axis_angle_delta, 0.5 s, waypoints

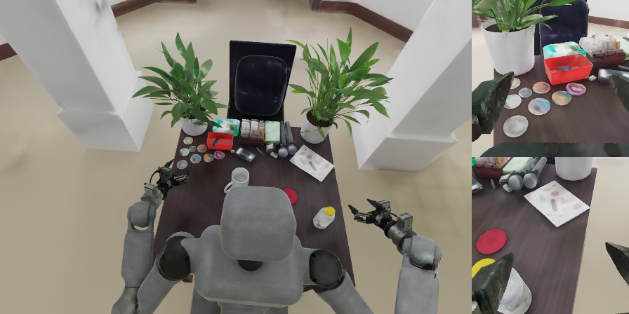R 306 -456 226, 76 31 -57, 38 -92 0, 88. L 426 318 231, 93 -29 -23, -30 -95 -1, 88. Camera -155 40 1245, 53 3 -85, 8 -100 1

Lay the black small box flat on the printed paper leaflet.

right position: 4.1 6.0 -2.0; rotation: -0.40 0.48 0.78 6.3; gripper: 7.0
left position: 2.1 -0.8 -1.3; rotation: 0.34 0.64 -0.69 3.9
